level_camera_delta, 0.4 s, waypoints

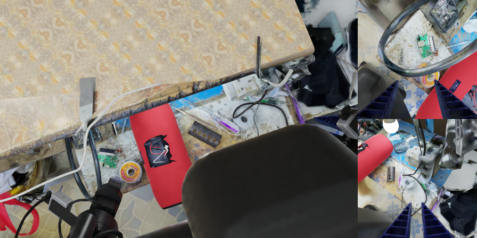R 281 905 136, -63 64 44, 57 1 82, 18. L -154 1033 0, 0 88 48, 36 -45 82, 64. Camera 1107, 0 99 16, 100 0 0

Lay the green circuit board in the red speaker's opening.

R500500500500500500499 L498493518486463494499
